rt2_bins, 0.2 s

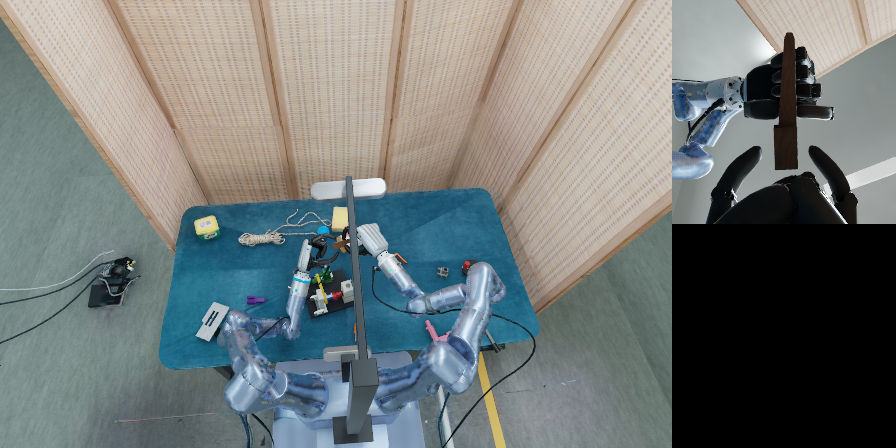R 443 -14 322, -3 96 -27, 82 18 55, 13, tips -28 101 106, -50 111 130, -52 87 95, -55 85 65, -70 83 53. L 423 15 336, -11 -88 46, 82 18 55, 41, tips 23 97 121, 45 126 140, 38 76 82, 48 74 63, 62 70 51. Camera -181 36 1406, 54 -2 -84, -6 -100 -1

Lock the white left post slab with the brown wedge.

0 128 128 128 128 128 128 255 128 128 128 128 128 128 128 128 128 128 128 128 128 128 128 127 123 130 128 128 128 153 128 128 128 128 128 128 128 128 128 128 128 128 128 128 128
